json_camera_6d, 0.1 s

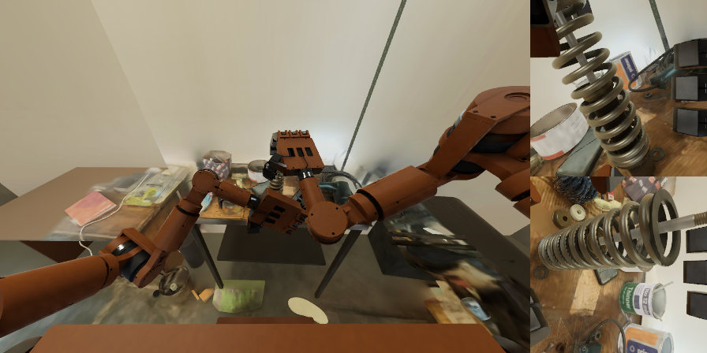R 36 -29 580, -26 62 74, -64 46 -62, 90, tips -131 -41 141, -194 -141 126, -172 -172 124, -147 -198 110. L 37 100 607, -19 -45 88, 95 -32 4, 78, tips -135 53 134, -170 140 127, -146 169 126, -118 192 115. Base. Head 0 36. Camera 543, 0 -81 -59
{"right": {"position": [0.036, -0.029, 0.580], "rotation": [0.722, 0.633, -0.280, -0.641, 0.457, -0.617], "gripper": 0.090, "thumb": [-0.131, -0.041, 0.141], "index": [-0.194, -0.141, 0.126], "middle": [-0.172, -0.172, 0.124], "ring": [-0.147, -0.198, 0.110]}, "left": {"position": [0.037, 0.100, 0.607], "rotation": [-0.268, -0.834, -0.482, 0.945, -0.324, 0.035], "gripper": 0.078, "thumb": [-0.135, 0.053, 0.134], "index": [-0.170, 0.140, 0.127], "middle": [-0.146, 0.169, 0.126], "ring": [-0.118, 0.192, 0.115]}, "base": [0.000, 0.000, 0.000], "head": [0.000, 0.629]}

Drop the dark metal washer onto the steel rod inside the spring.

{"right": {"position": [0.036, -0.045, 0.568], "rotation": [0.720, 0.636, -0.277, -0.640, 0.455, -0.620], "gripper": 0.090, "thumb": [-0.131, -0.041, 0.141], "index": [-0.194, -0.141, 0.126], "middle": [-0.172, -0.172, 0.124], "ring": [-0.146, -0.198, 0.111]}, "left": {"position": [0.037, 0.100, 0.604], "rotation": [-0.280, -0.840, -0.465, 0.911, -0.385, 0.148], "gripper": 0.083, "thumb": [-0.135, 0.052, 0.135], "index": [-0.176, 0.145, 0.126], "middle": [-0.152, 0.174, 0.124], "ring": [-0.124, 0.197, 0.113]}, "base": [0.000, 0.000, 0.000], "head": [0.000, 0.628]}
